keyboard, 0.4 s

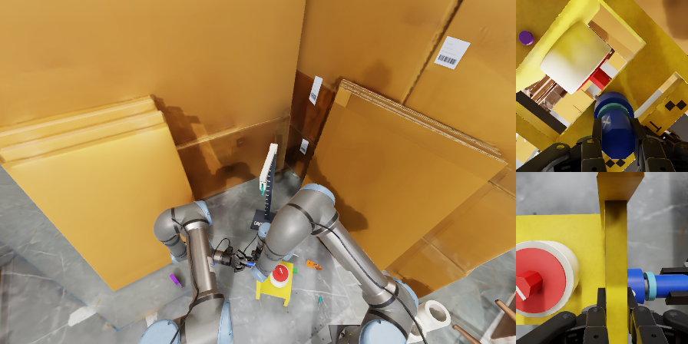R 47 1241 489, -3 99 -14, -98 0 21, 18. L -25 1297 505, 98 -1 -20, 13 -74 66, 27. Camera 1576, 1 72 70, 100 -2 0

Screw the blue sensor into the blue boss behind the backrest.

R> x17 L> d1 r1 i30 l7 x27
